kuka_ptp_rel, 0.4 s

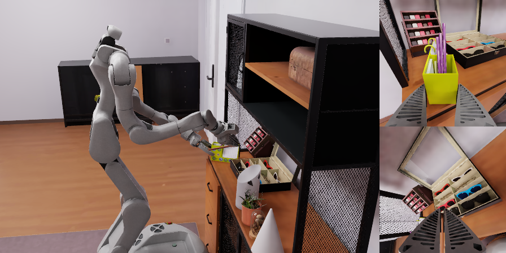R joints -69 5 8 -108 74 -59 -43, 476 -86 247, 68 37 -63, -27 -67 -69, 6. L joints 66 21 1 -48 -3 -11 -36, 452 275 51, 75 -41 -52, -48 -88 -1, 73. Base. Camera -207 -1864 1039, 21 91 -34, 97 -23 0

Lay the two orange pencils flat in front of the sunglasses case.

R: PTP_REL {A1 2.11, A2 0.10, A3 0.60, A4 3.71, A5 2.85, A6 1.28, A7 -5.11}
R: GRIP(0.0)
L: PTP_REL {A1 -1.40, A2 -0.24, A3 0.37, A4 3.08, A5 0.26, A6 -1.82, A7 -0.10}
L: GRIP(32.9)
